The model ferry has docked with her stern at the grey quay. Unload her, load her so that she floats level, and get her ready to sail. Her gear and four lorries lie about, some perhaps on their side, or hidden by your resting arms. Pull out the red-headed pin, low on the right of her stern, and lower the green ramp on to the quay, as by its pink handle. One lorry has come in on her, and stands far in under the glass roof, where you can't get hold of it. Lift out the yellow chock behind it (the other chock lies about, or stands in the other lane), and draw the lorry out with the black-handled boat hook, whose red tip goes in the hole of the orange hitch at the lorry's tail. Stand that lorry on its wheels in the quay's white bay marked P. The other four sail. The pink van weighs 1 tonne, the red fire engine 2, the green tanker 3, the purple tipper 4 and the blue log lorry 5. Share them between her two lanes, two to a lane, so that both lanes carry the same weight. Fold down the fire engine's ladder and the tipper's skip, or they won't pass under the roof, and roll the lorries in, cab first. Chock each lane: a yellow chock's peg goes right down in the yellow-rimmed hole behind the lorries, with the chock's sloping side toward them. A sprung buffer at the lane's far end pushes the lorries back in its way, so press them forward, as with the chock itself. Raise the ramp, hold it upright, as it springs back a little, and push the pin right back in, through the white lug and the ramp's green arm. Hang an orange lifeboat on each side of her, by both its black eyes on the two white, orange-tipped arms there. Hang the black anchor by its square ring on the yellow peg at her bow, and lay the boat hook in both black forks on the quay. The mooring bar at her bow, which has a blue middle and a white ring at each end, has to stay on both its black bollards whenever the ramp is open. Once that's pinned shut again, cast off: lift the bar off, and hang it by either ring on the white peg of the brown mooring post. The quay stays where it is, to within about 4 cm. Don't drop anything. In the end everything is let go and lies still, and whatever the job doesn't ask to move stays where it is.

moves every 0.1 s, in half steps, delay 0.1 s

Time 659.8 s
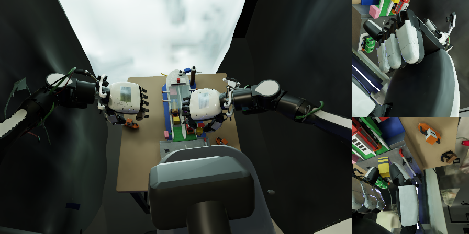C559 R523659330485579441599508485018 L467656338514586452598493517033

R471524482493460490490
R473528491496466491490
R474532499497472492490
R480528520496484495490
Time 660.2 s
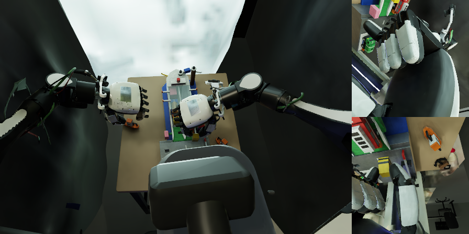C559 R520664328502578437600502505018 L467656338514586452598493517033

R485520534499494498490
R488512547
R489504551
R492500536
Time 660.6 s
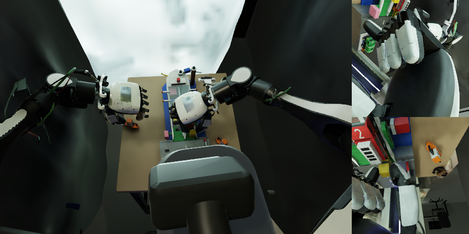C559 R518667335506577437599501510018 L467656338514586452598493517033

R489498531
R490498530
R490498533
R491498524
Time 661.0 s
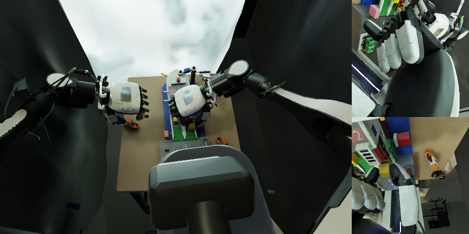C559 R517667341506577436599500510018 L467656338514586452598493517033

R492500519497500502490
R491500514495500504490
R492502516495500504490
R493502510
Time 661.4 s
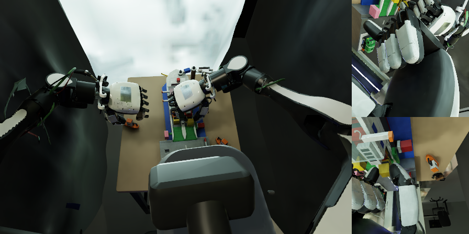C559 R516667346504576435600503510018 L467656338514586452598493517033

R494500512495500504490
R494500512492498506490
R496500515492500506490
R496502511
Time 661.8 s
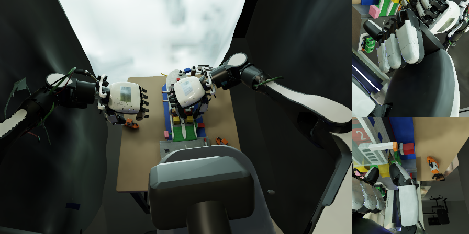C559 R516667347502574433599506510018 L467656338514586452598493517034

R496502505
R497500502
hold
hold
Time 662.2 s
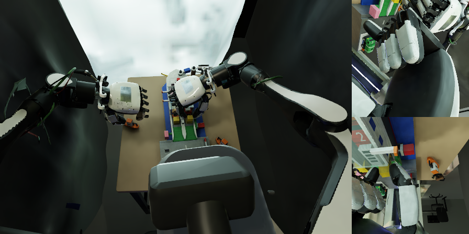C559 R516667348502573431599507510018 L467656338514586452598493517034

R495504504
R495508506
R496508508
R499508508
R503506510
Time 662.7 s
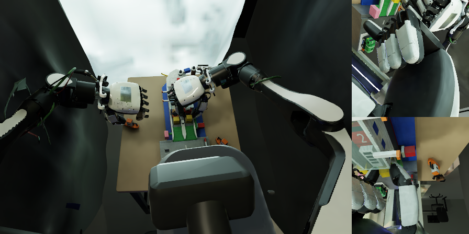C559 R515668349502572431599507510018 L467656338514586452598493517034

R507506512
R508506511
R510506513
R505510506504500495490
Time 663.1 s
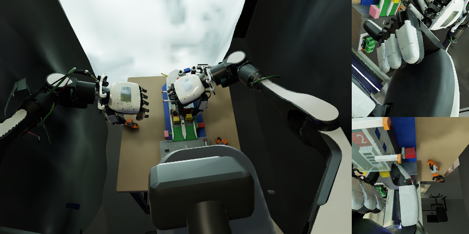C559 R515668350502572431599508511018 L467656338514586452598493517034

R501512502507502492490
R500514497513502490490
R502516496517502490490
R502514499511500492490
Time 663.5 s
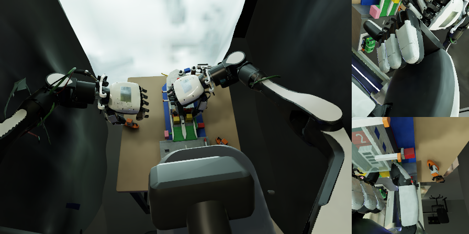C559 R515669350504575434599504510018 L467656338514586452598493517034

R501506502
R501504502
R503504500
R503504500
R502504503
R502504503
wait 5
R501500502502500499514 L517504500516502501495
R498496501502500499514 L533510497530502500495
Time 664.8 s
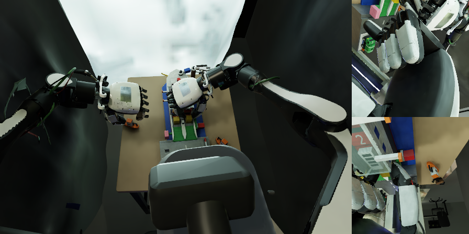C559 R515670349506577436599501510018 L468656339514589456598492516034

R499470508500500500511 L544514485533500500500
R498440511497500502506 L541518479533500500500
R499426508497510510511 L538518481531500501500
R500426503499522518511 L534520479528500501500
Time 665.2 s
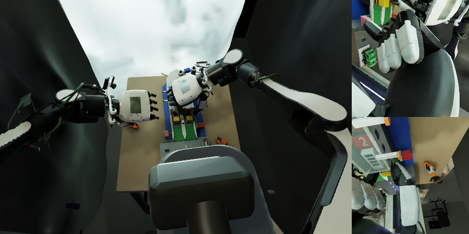C559 R515664352505578437600500508024 L476658338515597481598487512034

R511436494497530520509 L535518481526500501500
R520444490496534518506 L533520480523500500500
R522454489496538518505 L532518483523500500500
R523460487496540518500 L531520481521500501500
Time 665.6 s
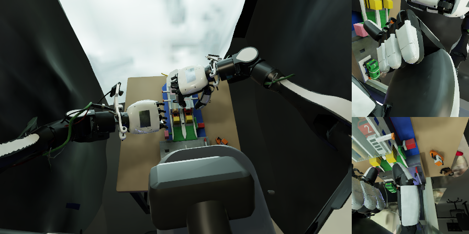C559 R516656352486578439599509489028 L482659338516599501598484510034

R524470485494540515500 L533520480520502503500
R524478485491540512500 L537522479518504501500
R521486484492540509500 L538520481522502499500
R518490484492540509500 L538522481520502497500
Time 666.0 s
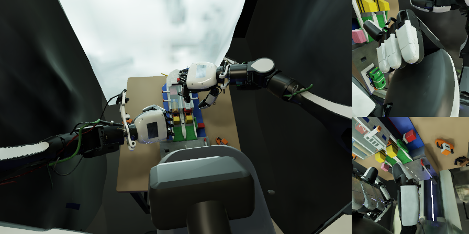C559 R520652352462575446590516459029 L487661337514596523598484508034

R517494482492540506500 L530518480509504498500
R517500482491540504500 L518514484
R514502482491540504500 L507504492
R511506482490538503500
